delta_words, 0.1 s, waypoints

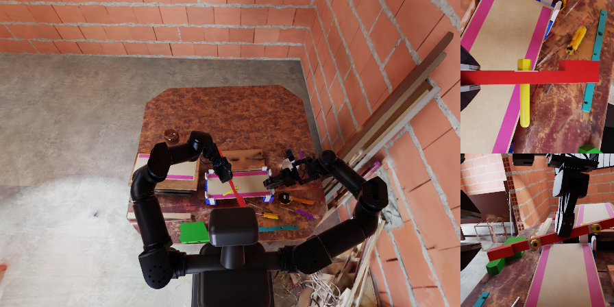R 166 1066 438, -89 41 -21, 42 91 -3, 28. L -20 1152 518, 32 93 -17, -89 24 -38, 16. Camera 1328, -1 87 50, 100 1 0

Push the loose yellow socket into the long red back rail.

R right 1 away 1 tipaway 0 open 1 L right 4 down 2 away 3 tipnear 1 ccw 5 close 16
